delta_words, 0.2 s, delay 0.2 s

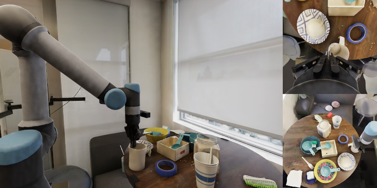R -44 305 670, 0 100 0, 62 0 -78, 5. Camera 409, 0 8 100, 100 1 0

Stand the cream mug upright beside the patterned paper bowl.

R left 1 down 1 tipaway 0 open 21
